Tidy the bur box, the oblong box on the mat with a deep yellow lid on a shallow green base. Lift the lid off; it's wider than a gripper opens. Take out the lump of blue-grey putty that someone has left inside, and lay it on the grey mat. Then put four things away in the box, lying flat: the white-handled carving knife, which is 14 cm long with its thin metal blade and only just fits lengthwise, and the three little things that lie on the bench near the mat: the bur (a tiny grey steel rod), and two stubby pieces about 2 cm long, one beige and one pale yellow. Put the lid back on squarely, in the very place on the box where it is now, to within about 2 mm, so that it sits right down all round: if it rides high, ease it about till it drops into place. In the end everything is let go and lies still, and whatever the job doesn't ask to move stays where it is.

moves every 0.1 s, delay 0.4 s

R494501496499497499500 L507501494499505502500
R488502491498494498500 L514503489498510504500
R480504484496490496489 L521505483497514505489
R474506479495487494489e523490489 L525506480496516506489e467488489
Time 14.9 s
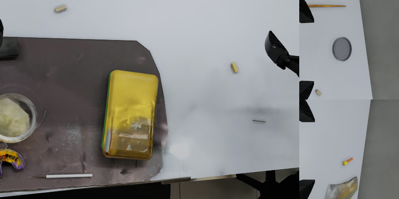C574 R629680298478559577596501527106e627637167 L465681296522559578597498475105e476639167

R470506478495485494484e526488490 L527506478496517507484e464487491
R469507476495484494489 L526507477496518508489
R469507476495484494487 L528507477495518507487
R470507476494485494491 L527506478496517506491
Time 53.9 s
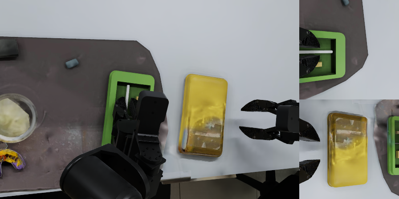C574 R614700243463593504510500599036e665610165 L545708253506585553600499490014e487640161

L511485500499516502500e479503532
L513485502500519502500
L516488501500518502500
L515492500500517502500
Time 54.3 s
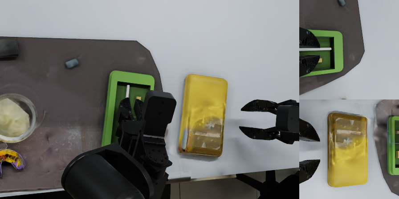C574 R614700243463593504510500599036e665610165 L547702252508586551599499485014e487640162

L513495499499517502506e485497536
L509497500499518502506e480494541
L506498503500519503508
L509498500500519502506
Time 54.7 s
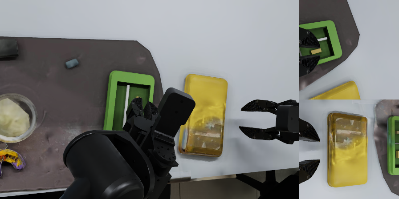C574 R614700243463593504510500599036e665610165 L552697251518587547592502461014e481641174

L510499499499519502508
L509500500499519503506e488484545
L508499501500519503508e488481548
L507500502500519503506
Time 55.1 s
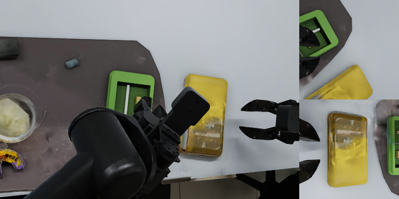C574 R614700243463593504510500599036e665610165 L557696250528588539579502439021e476639188

L508500501500519503508
L507500501500519503506
L506501500499519503508e498473541
L506501501499519503506e500470541
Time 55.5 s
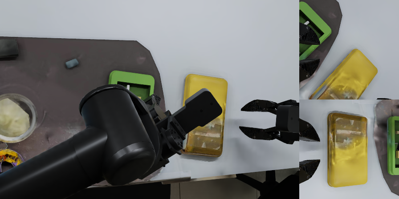C574 R614700243463593504510500599036e665610165 L562696249535589528560502420029e471633204

L507502503500518503500
L510504501500517503500
L507502500501510502500
L505503501501510501500
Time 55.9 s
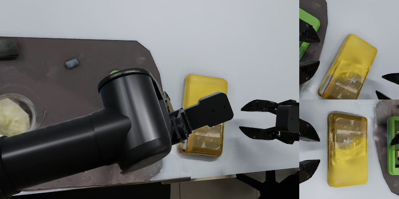C574 R614700243463593504510500599036e665610165 L566697248539591516535501406037e471624218

L506505499499512501500
L506504501500511502500
L503502501500506502500
L502502500500506501500
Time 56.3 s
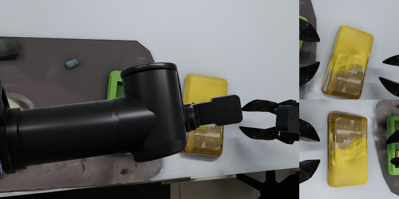C574 R614700243463593504510500599036e665610165 L570698248539592508516502401039e474616229

L504503500499509501500
L505504500499510501500
L504503501500508501500
L501503501500504501500
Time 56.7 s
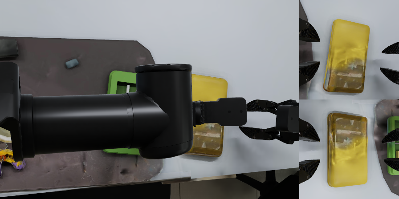C574 R614700243463593504510500599036e665610165 L572699248538592502503501400039e477612234

hold
hold
hold
hold
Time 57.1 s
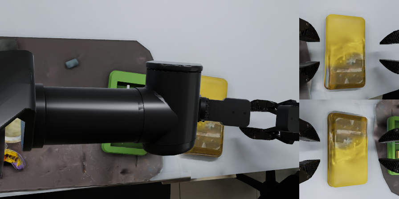C574 R614700243463593504510500599036e665610165 L574700247537593496491500400039e479608237

R497508500 L500508500
R495516500500501499500 L501516499500501501500
R493520501 L501522497
R492521502 L502523496
R494518502 L501521497
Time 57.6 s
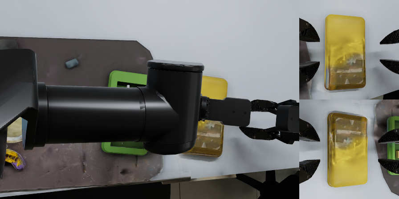C574 R614701243463593504510500599036e664610165 L574701248537593496490500400039e480608237

R495515501 L501518497
R494508503 L504510497
R492503503 L506504496e504508494
R491500503 L507501497e504507495
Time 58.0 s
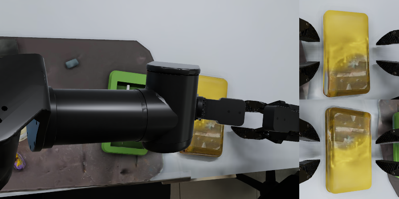C574 R613709243464593504511500599036e662614166 L575708248536593496489500401039e483610236

R491499502 L506501496
R492498502 L505500498
R491498502 L505499497
R491491502 L505492497
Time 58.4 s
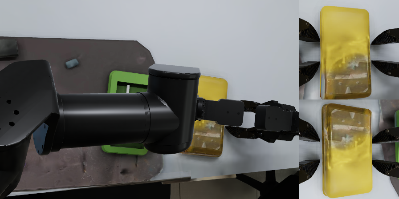C574 R611712243464593504511500599036e660616167 L577711248536593496489500401039e485612235

R491484501 L505485497
R491474501 L505474497
R491469501 L505467498
R478477502 L492474500
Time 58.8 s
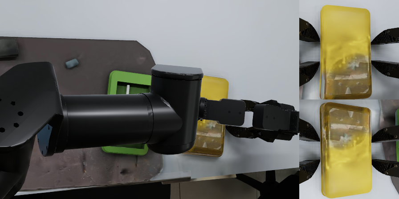C574 R611712243466594504512501599036e660616167 L577712248535594496490500401040e486613234

R466487502 L480484500e471498497
R456494501 L470494500e465500493
R456496503 L470497497
R456497503 L469498497
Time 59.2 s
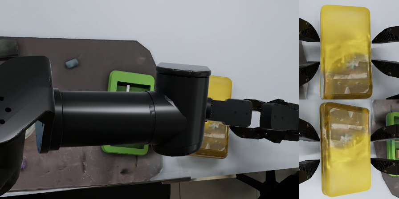C574 R609703243466594504512500599036e661615167 L575703247535594496490499401040e483611236

R458497503 L467499499
R460498503 L464500502
R460498503 L464499501
R460498503 L464500500
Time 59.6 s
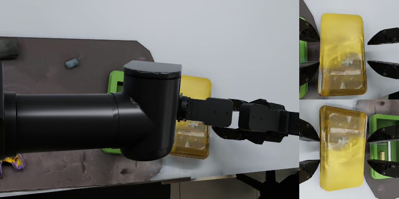C574 R595701243465594504512501599036e656620169 L564701247536593496489500401040e470609234

R462498503 L467500500
R475498503 L479500500
R480498502 L483499500e485498490
R482499503 L484499500e484498489
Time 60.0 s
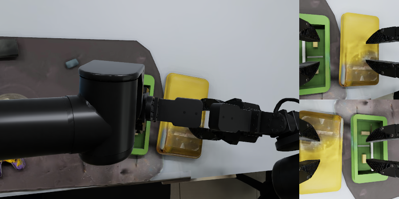C574 R581701243465594504512500599036e649627174 L549701247536593496489500401040e458605231

R479499502 L483500499
R484499502 L487500498
R488499502 L490500498
R491500501500499500500 L493501500500499500500
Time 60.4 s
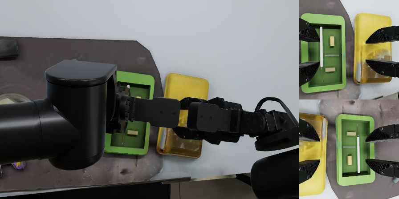C574 R571701244464593504511500599036e643631177 L540700247536593496489500401040e450602227

R492501502 L494502500
R491502502 L493503500
R491502502 L493504499
R491502502 L492504498
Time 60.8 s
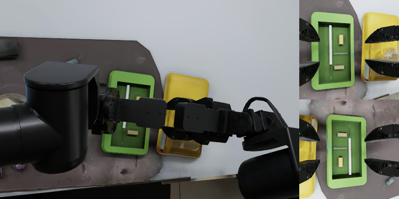C574 R566701243464593504511500599036e639633179 L535701247536593496490499401040e446601224

R494501502 L494504498
R496500502 L497503498
R498499502 L499501498
R498499502 L499501498
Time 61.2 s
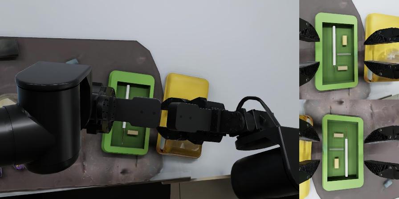C574 R563702243464593503510501599036e637634180 L533701247536593496490500400040e444600223

R499499502 L499501498
R499499502
R499499502
hold
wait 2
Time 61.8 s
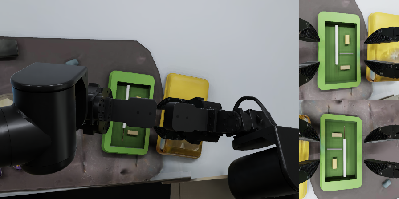C574 R562703244464593503510501599036e636634181 L532702247536593496490500400040e443600223

hold
R501505503
R502509506
R506509507
R509507506
R513503502
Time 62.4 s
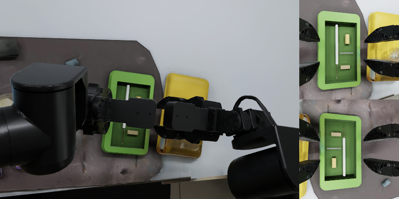C574 R562703244464593503510500599036e636634181 L532702247536593496490500400040e443600223

R518502498
R519501497
R519500497
R518500497
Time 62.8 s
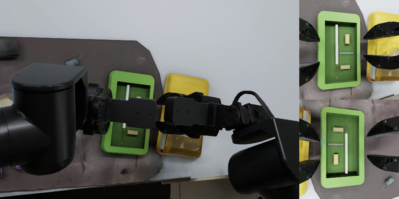C574 R563706246464593504510500599036e636634181 L532702247536593496490500400040e443600223

R518500496
R518500496 L509500500
R518499497 L518499499
R514489497 L529498499501500499500
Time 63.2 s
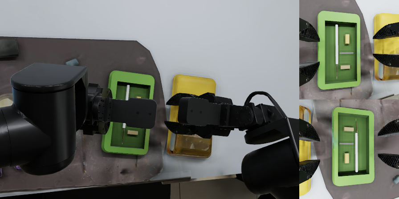C574 R570706246464593504510500599036e641632179 L532702247536593496490500400040e444600223

R510480498 L534498500
R504483499 L525499499
R517492498 L524498500500500499500
R531498495500500501500 L526499501
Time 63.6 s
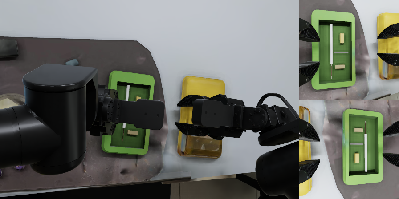C574 R577705245464593503510500599036e645629176 L536702246536593496490500401040e447602224

R535500496 L529498500
R535501495 L527499500
R536501494 L527499500e522513501
R538501494500500500500 L528498500500500499500e522513500
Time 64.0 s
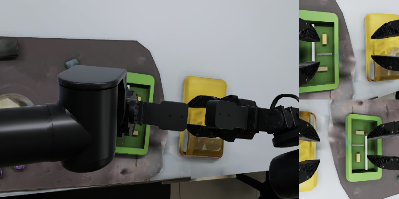C574 R581700245463593503510500599036e649626175 L547701246537593496490500401040e455606228

R536501494 L526499498
R532502494 L522499500
R527502495 L520499500
R522501496499500500500 L516499501
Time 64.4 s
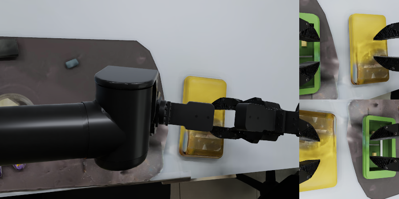C574 R594700244462593504510500600036e657620170 L559701246537593496489500401040e464610230

R517501497 L511500501
R514501497 L509500501500499499500
R511500497 L507500501
R511500498500500500500 L507499500
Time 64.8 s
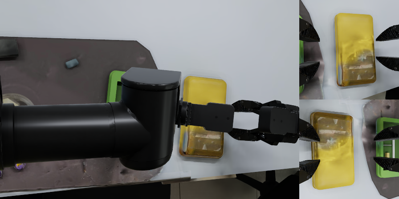C574 R605700242462592504510500600036e662614166 L568700245538592496489500401040e471613231

R510500498 L507499501
R509501497 L507500501
R509501498 L506500501
R508500498 L505500501
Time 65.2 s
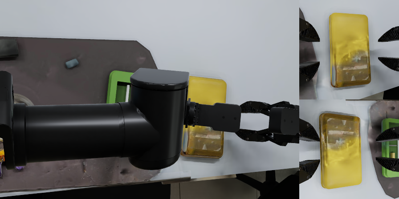C574 R610700242462592503510500600036e664611165 L571700245539592496490500401040e474614231

R505500499 L502500501
R502500499
hold
hold
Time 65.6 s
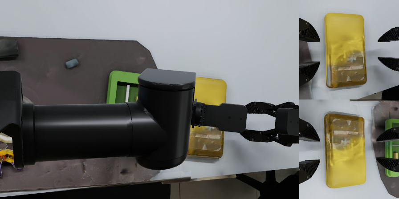C574 R613700242462592504510500600036e665610164 L574700245539592496489500401040e477615231

hold
R498508500 L501508501
R496516501 L502516501
R493521502500499501500 L501522500500499500500
R492522503 L501523499
R494519502 L501520499
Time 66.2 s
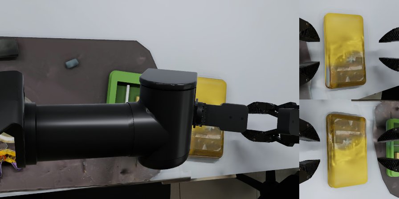C574 R614701241462592503510500600036e665610164 L574701245539592496490500401040e477615231

R495515501 L502516499
R494508502 L505509499
R492503502 L507504498
R491500503 L508500499
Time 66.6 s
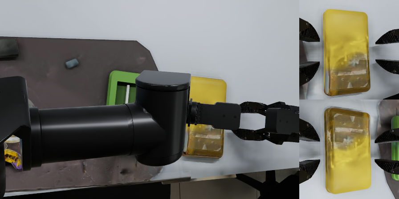C574 R612709242461592503509500600036e662613166 L575708246539592497491500400040e479617230

R491499502 L507500499
R490499501 L507500499
R488499500 L507500498
R488493500 L506494497
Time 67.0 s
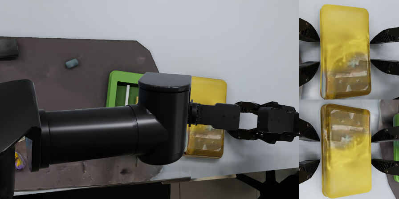C574 R611712242462592503509501600036e660616167 L577712246539592497491500400040e482618229

R488488499 L506488497
R488481499501499503500 L507481497
R491479500 L509475499e499499501
R492478500 L510474499e499499501
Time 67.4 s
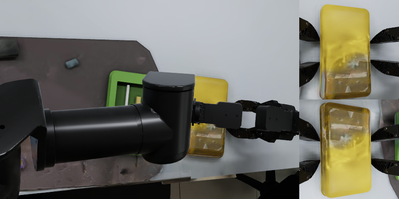C574 R611712243463593503510500600037e660616167 L577712246538592497492500400041e483618229

R492478499 L510475497
R491486498 L509483497
R491493499 L509490498
R491497498 L509494497
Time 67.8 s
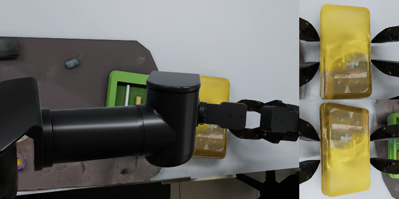C574 R610706243463593504510500599037e661614166 L576707246537593497492500400041e482618230

R491497499 L509494498
R491497499 L509494498
R491497499 L509494498
R491497499 L509494498
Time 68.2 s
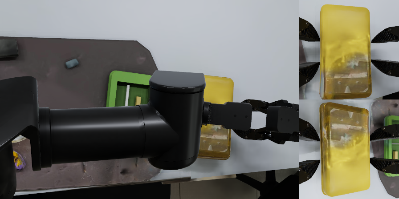C574 R610702243463593504510500599037e663613165 L576703246537593497492500400041e481617230

R491497499 L509494498
R490496499 L508491498
R488494499 L508488498
R484493499 L505486498
R481493500 L503486498
R477494500 L500489499
R476495501500498503500 L497491500
R473496500500498503500 L495493499
R472497501 L494493500
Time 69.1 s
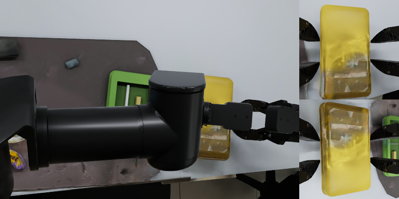C574 R609701243463593504510500599037e662613166 L575701246537593497492500400041e480617230

R471497500 L493494499
R471496500 L493493499
R472496500 L493493499
R472496500 L493494499
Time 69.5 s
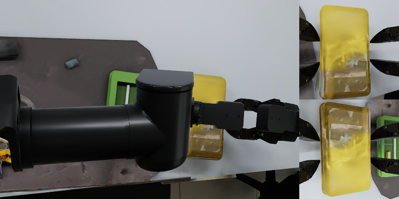C574 R604701243463593504510500599037e660615167 L570700246537593497492500400041e475616230

R471496500 L493494499
R471496500 L493494499
R471495500 L493494499
R472495500 L493494499
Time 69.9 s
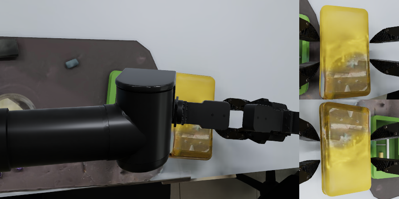C574 R597701243463593504510500599037e657619169 L563700246537593497492500400041e469614229

R471496500 L493494499
R471496500 L493494500
R471495499 L493493499
R472495499 L493493499
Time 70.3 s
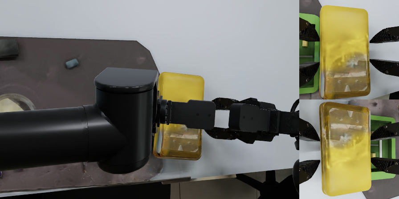C574 R590701244463593504510500599037e654622171 L556700246537593497492500400041e462612228

R472496500 L493494499
R472496500 L493494500
R472496499 L493494500
R472496499 L494494499500502498500
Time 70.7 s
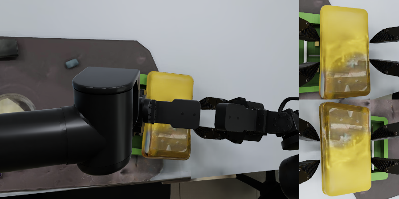C574 R583701244463593504510500599037e650625173 L550700246537593497493500400041e456610226

R472496499 L494494499
R472496499 L494494499500502497500e487497492
R472496499 L494494499500502497500e487497491
R473497499 L495495498500501497500
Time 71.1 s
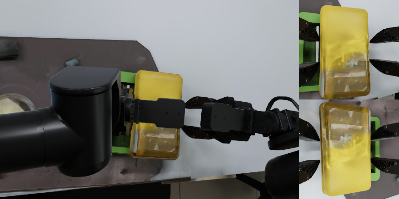C574 R576701244463593504510500599037e646628175 L543700247537593497493499400041e451607224

R479496499 L501494498500502497500
R481497498 L503495497500502497500
R482498499 L503496497500502497500
R482498499 L503496497500502497500
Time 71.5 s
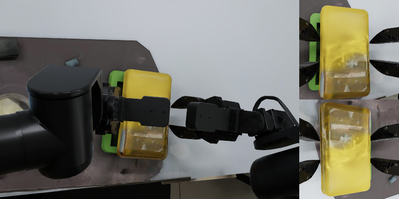C574 R570701244463593504510500599037e642631177 L536700247536593497492499400041e446606221

R484498499 L504496497500502497500
R486498499500500502500 L504497498500502497500
R487497499 L505497498500502497500
R488498499 L504498498500502497500
